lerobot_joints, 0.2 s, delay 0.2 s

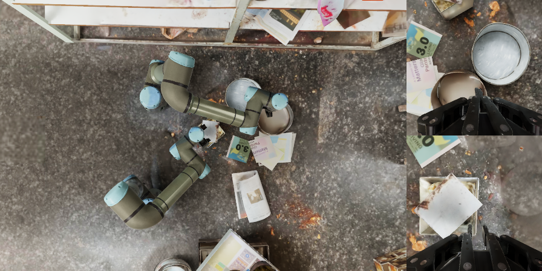R joints 133 -84 118 -125 -90 -86, 253 115 97, 0 0 -100, -77 -64 0, 23. L joints 75 -70 86 -107 -91 -22, 634 269 190, 0 -1 -100, -14 99 -1, 0. Camera 243 150 1995, 3 -3 -100, 100 2 3
{"right_j1.pos": 133.0, "right_j2.pos": -83.8, "right_j3.pos": 118.1, "right_j4.pos": -125.4, "right_j5.pos": -90.1, "right_j6.pos": -86.3, "right_grip.pos": 26, "left_j1.pos": 75.3, "left_j2.pos": -70.4, "left_j3.pos": 86.3, "left_j4.pos": -106.9, "left_j5.pos": -91.3, "left_j6.pos": -21.9, "left_grip.pos": 0}

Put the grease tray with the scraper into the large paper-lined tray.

{"right_j1.pos": 133.1, "right_j2.pos": -83.7, "right_j3.pos": 117.8, "right_j4.pos": -125.0, "right_j5.pos": -90.3, "right_j6.pos": -86.1, "right_grip.pos": 25, "left_j1.pos": 76.9, "left_j2.pos": -64.7, "left_j3.pos": 76.0, "left_j4.pos": -102.2, "left_j5.pos": -90.6, "left_j6.pos": -22.3, "left_grip.pos": 0}
